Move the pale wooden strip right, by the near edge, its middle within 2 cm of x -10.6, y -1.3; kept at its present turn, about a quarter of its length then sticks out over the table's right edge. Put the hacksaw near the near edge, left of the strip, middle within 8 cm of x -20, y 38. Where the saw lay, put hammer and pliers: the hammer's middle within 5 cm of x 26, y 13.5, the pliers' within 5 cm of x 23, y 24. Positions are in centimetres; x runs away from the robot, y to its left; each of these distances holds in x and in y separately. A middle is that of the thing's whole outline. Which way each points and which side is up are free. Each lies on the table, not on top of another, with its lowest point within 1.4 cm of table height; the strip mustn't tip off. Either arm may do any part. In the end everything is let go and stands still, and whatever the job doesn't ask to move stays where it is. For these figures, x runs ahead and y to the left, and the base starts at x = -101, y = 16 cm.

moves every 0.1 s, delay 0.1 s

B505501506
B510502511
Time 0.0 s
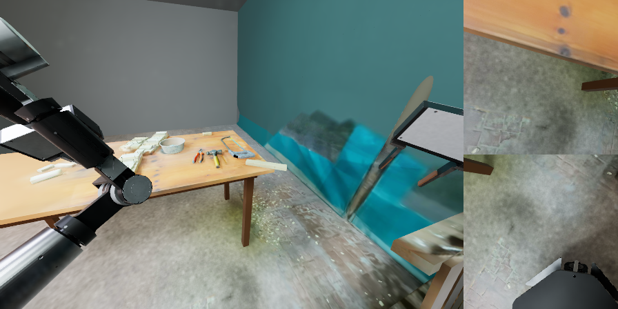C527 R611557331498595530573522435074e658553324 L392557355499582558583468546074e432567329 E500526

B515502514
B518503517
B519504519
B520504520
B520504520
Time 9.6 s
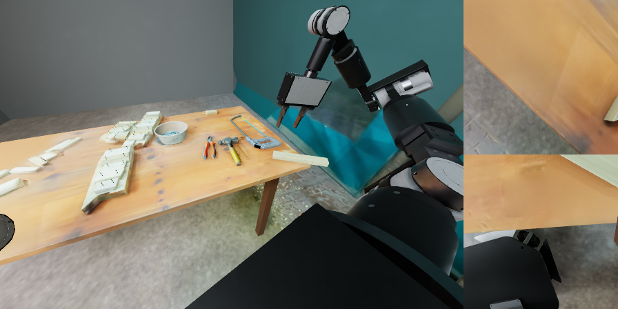C539 R553570376485599499593514534068e629546384 L343554273467582548544468584074e392563272 E466538

R523526505493471492500
R522526505494471491500
R523526506494472490500
R523527506496472490500
R523528506497471490500
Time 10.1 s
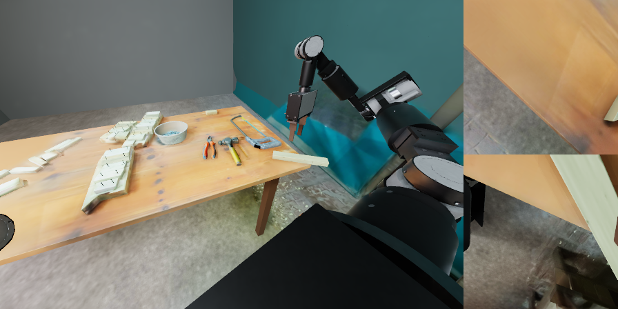C539 R567584379509599485562506578068e630555385 L343554273467582548544468584074e392563272 E466538

R525529506498472490500
R527530507499474490500
R524527506500480492500
R520523505501486494500
R512513503501493497500
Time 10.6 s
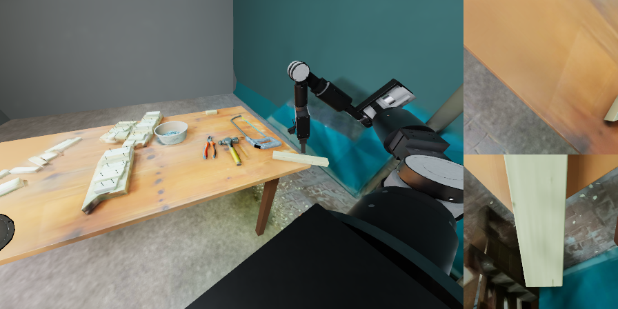C539 R580598382530595493523500597068e632560384 L343554273467582548544468584074e392563272 E466538

R503503500e504497498
hold
hold
hold
hold
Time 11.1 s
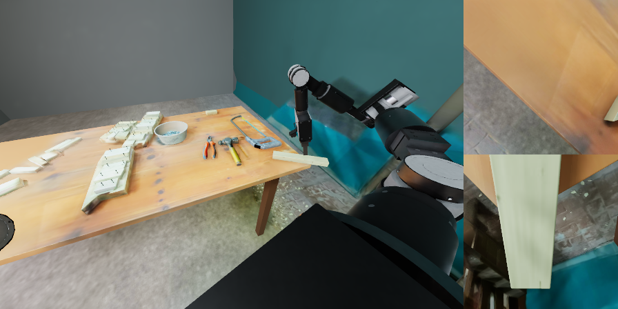C539 R580599382530595493522500598068e634561383 L343554273467582548544468584074e392563272 E466538

R497512498499501500500
R494524495
R497525496
R500521499
R500516500
R500512500
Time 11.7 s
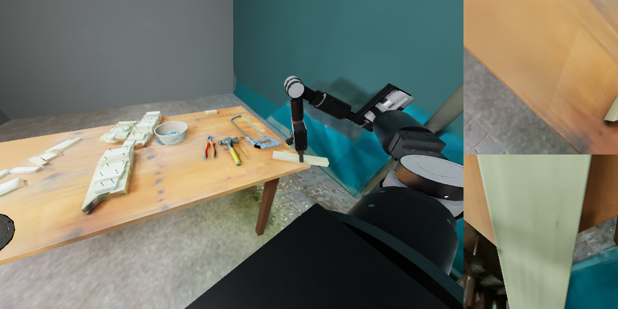C539 R578610381530595492523501597068e635564383 L343554273467582548544468584074e392563272 E466538

R500506500
hold
Re502495499
Re502495499
hold
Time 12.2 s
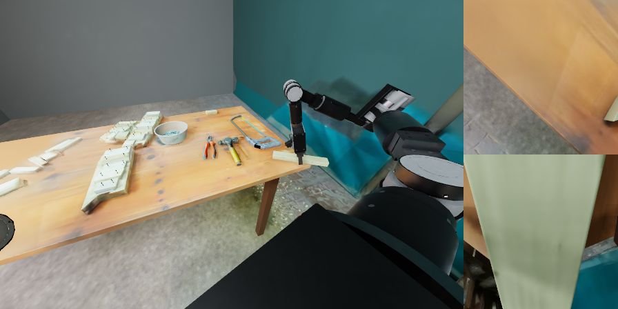C539 R579612381530595492523501597068e636564383 L343554273467582548544468584074e392563272 E466538

hold
hold
hold
hold
hold
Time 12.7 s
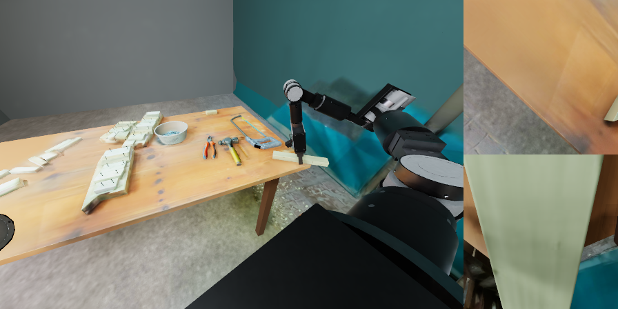C539 R579612381530595492523501597068e636564383 L343554273467582548544468584074e392563272 E466538

hold
R500500500500501500460
R500500500500501500460
R500500500500500500460
R500500500500500500463
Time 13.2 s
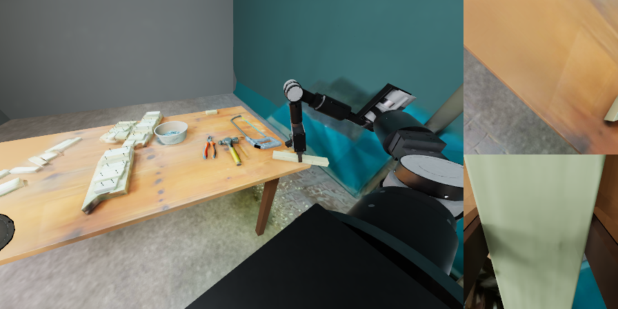C539 R579612381530595492523501597038e636564383 L343554273467582548544468584074e392563272 E466538

R500500500500500500463
R500500500500500500463
R500490500
R499480500500499500490
R490483504500489500490
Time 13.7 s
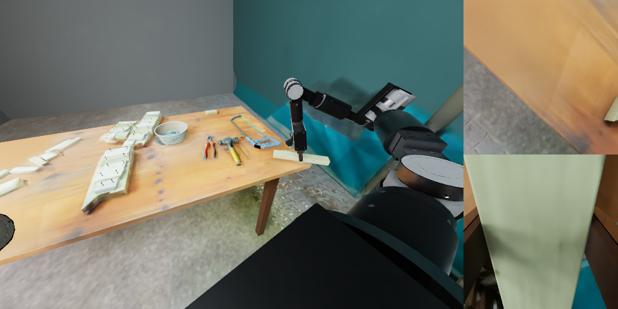C539 R579608381531595492523501597038e634563383 L343554273467582548544468584074e392563272 E466538

R483487508500480500490
R485497506500483500490
R490507504501489501490
R495506502500495500490
hold
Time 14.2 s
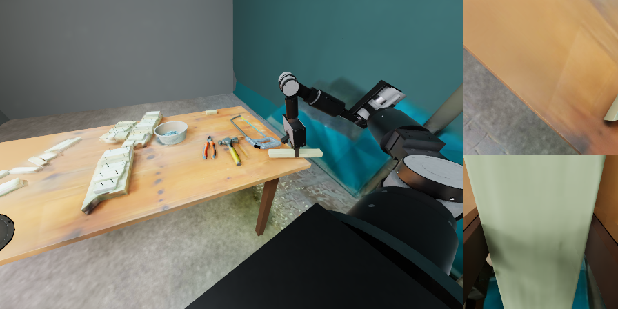C539 R573606384531595500498501600038e628562386 L343554273467582548544468584074e392563272 E466538

Re502496499
Re503496499
hold
hold
hold
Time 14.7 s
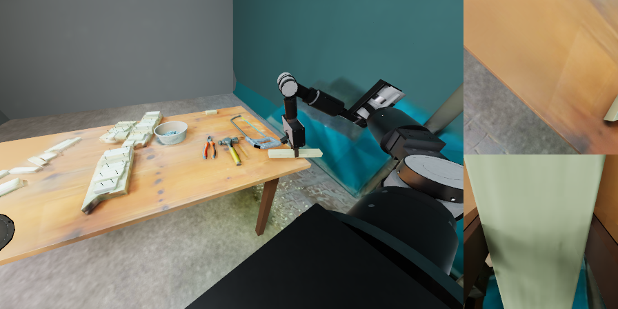C539 R572606384531595500498501600038e628561386 L343554273467582548544468584074e392563272 E466538

hold
hold
hold
hold
R500507500
R500513500
